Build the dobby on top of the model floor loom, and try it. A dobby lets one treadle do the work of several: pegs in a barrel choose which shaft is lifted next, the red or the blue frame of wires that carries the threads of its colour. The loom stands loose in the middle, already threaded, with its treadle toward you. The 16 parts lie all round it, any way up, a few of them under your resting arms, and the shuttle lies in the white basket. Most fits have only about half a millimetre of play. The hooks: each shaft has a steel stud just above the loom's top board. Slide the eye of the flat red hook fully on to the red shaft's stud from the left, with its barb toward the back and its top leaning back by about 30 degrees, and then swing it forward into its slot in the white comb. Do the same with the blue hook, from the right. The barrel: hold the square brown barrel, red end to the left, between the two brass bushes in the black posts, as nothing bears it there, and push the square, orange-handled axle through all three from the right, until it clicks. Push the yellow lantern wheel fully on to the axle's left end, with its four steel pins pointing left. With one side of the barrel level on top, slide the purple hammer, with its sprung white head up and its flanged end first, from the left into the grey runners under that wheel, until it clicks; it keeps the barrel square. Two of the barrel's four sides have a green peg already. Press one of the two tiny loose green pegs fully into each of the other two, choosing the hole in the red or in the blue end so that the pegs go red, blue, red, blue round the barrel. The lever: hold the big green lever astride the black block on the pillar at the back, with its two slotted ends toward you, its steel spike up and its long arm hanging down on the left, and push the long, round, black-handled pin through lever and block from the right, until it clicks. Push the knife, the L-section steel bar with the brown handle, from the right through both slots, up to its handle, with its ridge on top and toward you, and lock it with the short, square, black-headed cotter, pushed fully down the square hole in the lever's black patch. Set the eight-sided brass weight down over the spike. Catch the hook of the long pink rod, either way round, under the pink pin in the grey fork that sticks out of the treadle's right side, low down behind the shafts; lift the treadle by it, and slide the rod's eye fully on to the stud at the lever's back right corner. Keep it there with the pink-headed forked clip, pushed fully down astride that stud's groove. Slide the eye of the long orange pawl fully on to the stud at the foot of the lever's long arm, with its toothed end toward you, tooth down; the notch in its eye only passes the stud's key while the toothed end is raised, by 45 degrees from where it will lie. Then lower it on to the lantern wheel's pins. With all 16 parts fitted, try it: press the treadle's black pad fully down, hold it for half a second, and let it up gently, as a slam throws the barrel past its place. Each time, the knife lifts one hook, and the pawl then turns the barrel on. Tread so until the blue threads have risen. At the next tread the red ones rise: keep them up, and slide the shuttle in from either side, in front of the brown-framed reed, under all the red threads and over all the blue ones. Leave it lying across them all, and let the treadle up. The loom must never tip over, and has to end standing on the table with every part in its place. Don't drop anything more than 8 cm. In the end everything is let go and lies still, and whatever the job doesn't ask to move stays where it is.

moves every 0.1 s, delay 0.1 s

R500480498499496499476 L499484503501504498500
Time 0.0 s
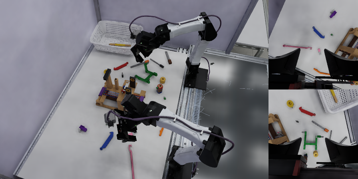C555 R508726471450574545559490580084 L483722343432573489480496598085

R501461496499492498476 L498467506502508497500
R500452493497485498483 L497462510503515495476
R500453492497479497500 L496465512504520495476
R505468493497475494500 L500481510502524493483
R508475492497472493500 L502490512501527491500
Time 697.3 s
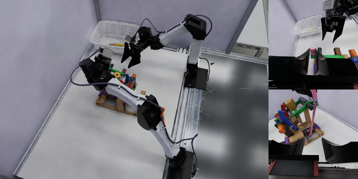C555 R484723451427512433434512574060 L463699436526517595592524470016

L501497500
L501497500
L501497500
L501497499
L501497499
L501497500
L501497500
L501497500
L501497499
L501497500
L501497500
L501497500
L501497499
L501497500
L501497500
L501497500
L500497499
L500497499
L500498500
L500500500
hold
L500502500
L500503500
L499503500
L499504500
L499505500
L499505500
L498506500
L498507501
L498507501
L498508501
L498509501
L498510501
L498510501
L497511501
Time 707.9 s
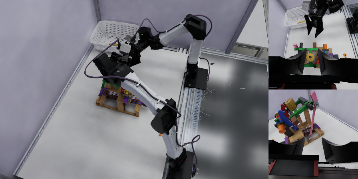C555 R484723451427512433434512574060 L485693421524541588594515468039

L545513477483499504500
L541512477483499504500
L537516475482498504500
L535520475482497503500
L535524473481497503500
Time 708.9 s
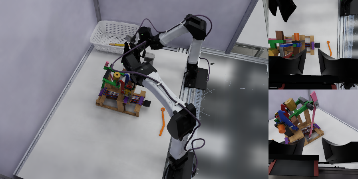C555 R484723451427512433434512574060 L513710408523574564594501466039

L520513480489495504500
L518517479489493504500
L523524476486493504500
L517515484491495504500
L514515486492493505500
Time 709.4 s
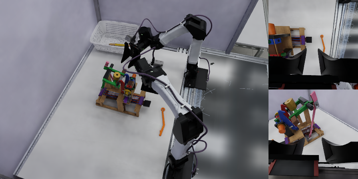C555 R484723451427512433434512574060 L524719400521584550595495469039

L512518486493491506500
L517526483491490506500
L513517489494492506500
L509518492496491506500
L508521493497489506500
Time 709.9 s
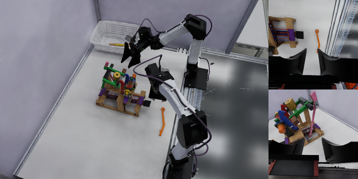C555 R484723451427512433434512574060 L532730393516591539597493476039

L512529490496488506500
L510519495497490506500
L506520500500489506500
L505522503502488506500
L508530500501487505500
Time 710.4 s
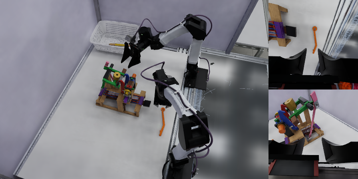C555 R484723451427512433434512574060 L538741389509594533599495487039

L506523502501489504500
L501517508504491504500
L498513513505493504500
L498515511504495504500
L499515510503496503500
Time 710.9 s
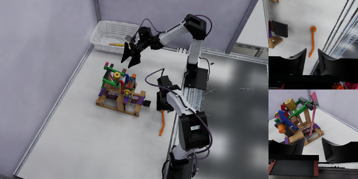C555 R484723451427512433434512574060 L541751388504595532600497497039

L499514509502497503500
L498514507501497503500
L498512506501498503500
L498512506501498503500
L498512505500498503500
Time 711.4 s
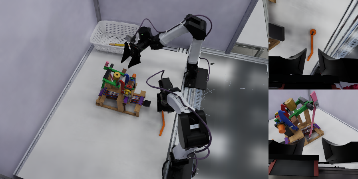C555 R484723451427512433434512574060 L542756389503594534600497500039

L499512505
L498509504
L498506503
L497503503
L497503502
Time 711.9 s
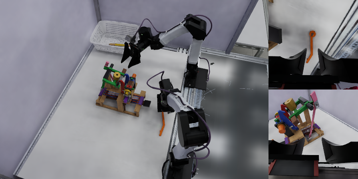C555 R484723451427512433434512574060 L543758390502594534600497501039

L497503502
L497503502
L498503501
L499501501
hold
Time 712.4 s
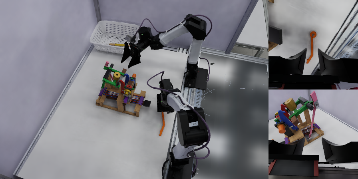C555 R484723451427512433434512574060 L542759390501594534600499501039

hold
hold
hold
L499504503501500499496
L499508506
L499513508
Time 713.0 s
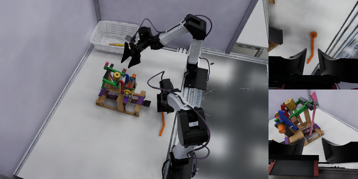C555 R484723451427512433434512574060 L542759391500594534600500501038

L499515507
L499511505
L499509504
L500507504
L500507503
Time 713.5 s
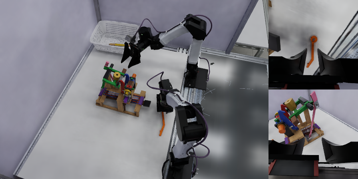C555 R484723451427512433434512574060 L542763393500594534600500501036

L500508502
L500508501
L500508501
L501508501
L501505501
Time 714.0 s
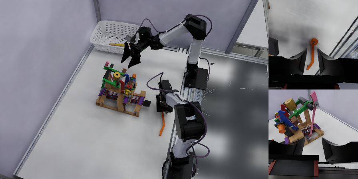C555 R484723451427512433434512574060 L541766394500594534600500501036

L501503500
L501502499
L501502499
L501502498
L501502498
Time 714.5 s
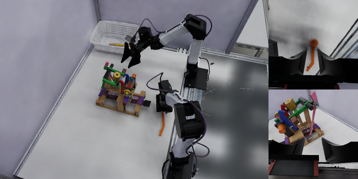C555 R484723451427512433434512574060 L541767395500594535600500502036

L501502498
hold
hold
L500500500500499500464
L501500500500499500464
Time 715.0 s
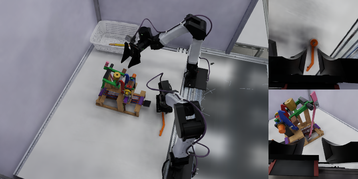C555 R484723451427512433434512574060 L541767394500594534600500502029

L500500500500500500478
L500500500500500500493
L500500500500500500493
L500500500500500500493
L500496499
L500492499
L499484498
L499477497
L496464500501498498493
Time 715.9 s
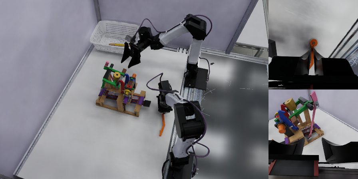C555 R484723451427512433434512574060 L542767394500594533600499502008

L493452504502497497493
L487438510505494493493
L483431509506491489493
L478429502505487484493
L479429496504485480493
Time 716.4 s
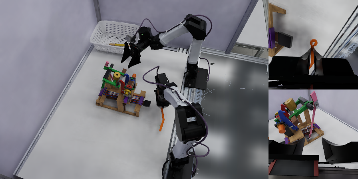C555 R484723451427512433434512574060 L538752397503593536599494508008

L482433491503485478493
L485437488502485477493
L489444486502485476493
L491450486501484475493
L492458486500484474493
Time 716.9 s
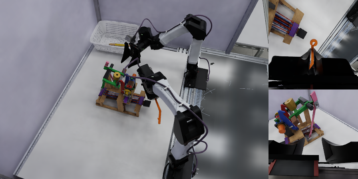C555 R484723451427512433434512574060 L527730397514589544592472528008

L492461487500483474493
L492462488501483474493
L492462489502483475493
L491463490503483475493
L490464492503482475493
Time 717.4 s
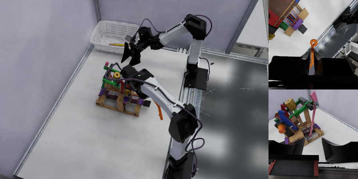C555 R484723451427512433434512574060 L519718394524583550573451547008

L490467493503482475493
L489468494503482475493
L488469494503482475493
L486470495504481475493
L484472495504481475493
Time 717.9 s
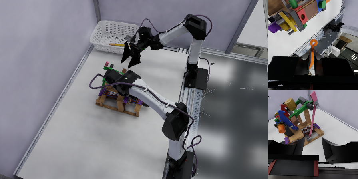C555 R484723451427512433434512574060 L511710393531576558546435561008

L484473496504481475493
L482474497504481476493
L480475498504481476493
L478477498505481476493
L476478498505481475493
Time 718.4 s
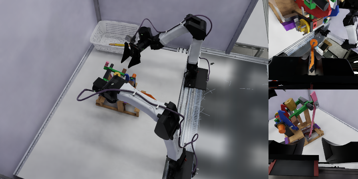C555 R484723451427512433434512574060 L501706391533568566514428568008

L474481498505481475493
L473482498505481475493
L471484497505481475493
L470485497506481475493
L467487497506481475493
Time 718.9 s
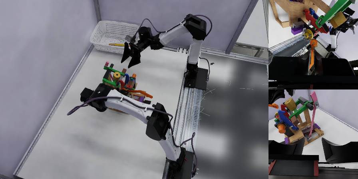C555 R484723451427512433434512574060 L488706391532559574479428566008

L465489497506481476493
L463491497506481476493
L461493497507481477493
L459496497507481477493
L457498497508481477493
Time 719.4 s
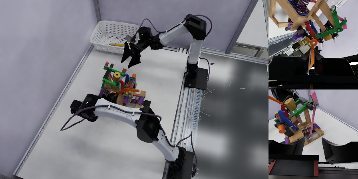C555 R484723451427512433434512574060 L475710389529551581446439558008

L456501498508481478493
L455503499509481478493
L468496499508486484493
L472500504509487483493
L475503508509489483493
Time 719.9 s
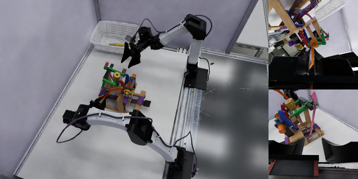C555 R484723451427512433434512574060 L460716389521543588423452542008

L477504509509490484493
L484499513508492488493
L493493515508495491493
L499488516507497494493
L502480516508499498493
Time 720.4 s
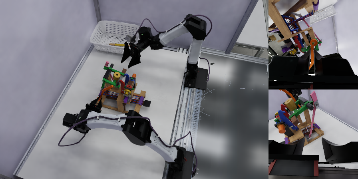C555 R484723451427512433434512574060 L454724393517538591412465531008

L504475513508500500493
L505472510508500501493
L505469507507501502493
L507467508507501503493
L508466508507501504493
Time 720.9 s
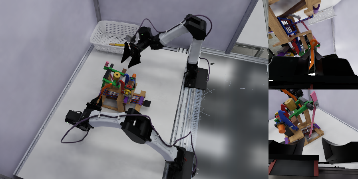C555 R484723451427512433434512574060 L453727398517537591410469529008

L509466508507501504493
L508466504506502504493
L506466502506502504493
L505466499506501504493
L505466499506501504493
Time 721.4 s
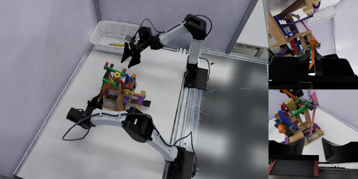C555 R484723451427512433434512574060 L454727400517536592410469529008

L505466499506501504493
L506467499506502504493
L506469499506502504493
L504477499505502503493
L502488499503501501493
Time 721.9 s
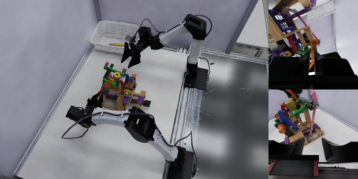C555 R484723451427512433434512574060 L455721400516534593411465528008

L500497500
L499502500
L499503500
L499503500
L499503500
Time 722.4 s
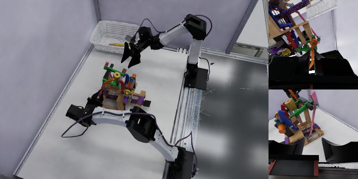C555 R484723451427512433434512574060 L456718400517531593411464528008

L499503500
L498503500
L499503500
L499503500
L499503500
L499503500
L499503500
L499503500
L499503500
L499503500
L499503500
L499503500
L500503501
L500503501
L500504502
L501504502
L501504502
L501504501
L502504501
L502504501
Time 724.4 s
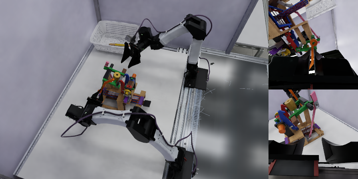C555 R484723451427512433434512574060 L455718400517531594412462528008

L502504501
L502504501
L502504501
L502503501
L501502501
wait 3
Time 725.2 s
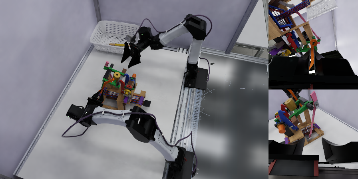C555 R484723451427512433434512574060 L456719401517532593411464528008

L500500500
L500500501
hold
L501499502
L501499502
L501499502
L501498502
L501498502
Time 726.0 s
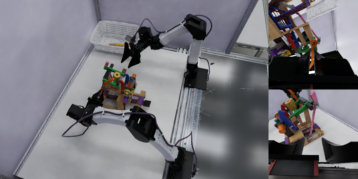C555 R484723451427512433434512574060 L456719401517532593411464528008

L501498502
L502497502
L502497503
L502497503
L502497503
